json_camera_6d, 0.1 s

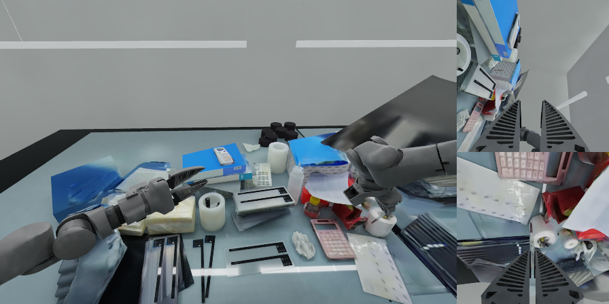R 567 207 662, 61 59 53, -10 -60 79, 7. L -88 77 599, 78 -33 54, -14 -92 -37, 41. Base. Camera 699, 0 -87 -50
{"right": {"position": [0.567, 0.207, 0.662], "rotation": [-0.790, 0.532, 0.306, -0.100, -0.603, 0.791], "gripper": 0.007}, "left": {"position": [-0.088, 0.077, 0.599], "rotation": [-0.617, -0.211, 0.759, -0.138, -0.920, -0.368], "gripper": 0.041}, "base": [0.000, 0.000, 0.000]}

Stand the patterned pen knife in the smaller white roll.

{"right": {"position": [0.582, 0.208, 0.668], "rotation": [-0.722, 0.643, 0.255, -0.228, -0.570, 0.790], "gripper": 0.000}, "left": {"position": [-0.088, 0.077, 0.599], "rotation": [-0.617, -0.212, 0.758, -0.138, -0.919, -0.368], "gripper": 0.042}, "base": [0.000, 0.000, 0.000]}
